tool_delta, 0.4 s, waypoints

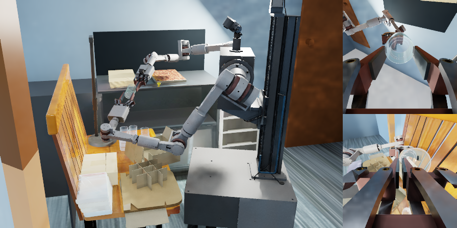R -195 510 1809, -29 42 -86, -95 -3 30, 4. L -233 531 1759, 25 -42 87, -96 2 28, 46. Camera 897, 0 34 94, 100 0 0

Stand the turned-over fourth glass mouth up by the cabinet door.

R499497500501500501496 L500500500500500501516
